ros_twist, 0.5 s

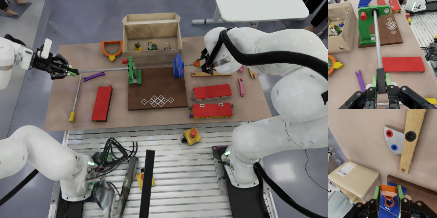R 466 -249 98, 43 43 -79, -88 0 -47, 39. L 396 382 174, -1 -77 -64, -100 1 0, 17. Camera -193 -21 939, 43 -2 -90, -7 -100 -1

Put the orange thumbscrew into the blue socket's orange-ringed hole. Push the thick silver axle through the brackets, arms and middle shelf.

right_twist: {linear: {x: 0.000, y: 0.002, z: 0.000}, angular: {x: 0.02, y: -0.03, z: 0.02}}
right_gripper: {position: 0.000}
left_twist: {linear: {x: -0.002, y: -0.001, z: -0.001}, angular: {x: 0.00, y: 0.00, z: 0.00}}
left_gripper: {position: 0.000}
